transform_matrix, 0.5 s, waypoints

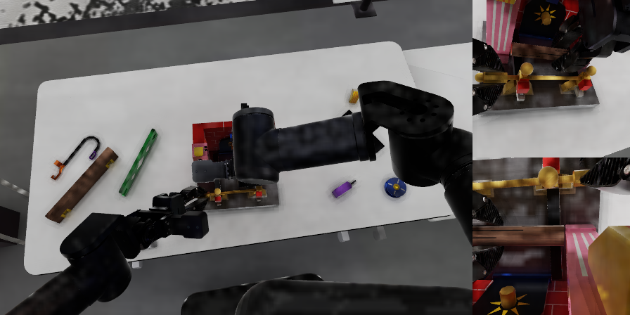R 425 -23 48, 28 -3 -96, 95 -12 28, 19. L 372 107 72, 39 -54 -75, -86 8 -50, 14. Camera 141 58 925, 35 -7 -93, -19 -98 0
right matrix: 0.123 0.952 0.280 0.425 0.992 -0.119 -0.032 -0.023 0.003 0.282 -0.959 0.048; gripper: 0.019
left matrix: -0.327 -0.863 0.385 0.372 -0.840 0.078 -0.537 0.107 0.433 -0.499 -0.750 0.072; gripper: 0.014

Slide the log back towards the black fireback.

right matrix: 0.121 0.955 0.270 0.419 0.993 -0.117 -0.033 -0.024 0.000 0.272 -0.962 0.042; gripper: 0.000
left matrix: -0.329 -0.863 0.383 0.371 -0.839 0.081 -0.538 0.095 0.433 -0.498 -0.751 0.072; gripper: 0.000
